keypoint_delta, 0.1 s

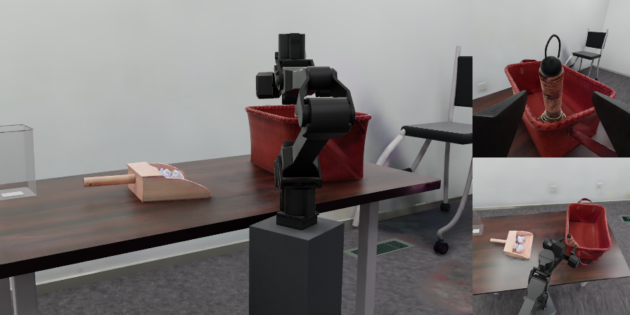R 155 75 1329, 21 9 97, 98 -4 -21, 71. Camera 338, 0 19 98, 100 0 0

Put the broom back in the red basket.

R499492490495499501504500501
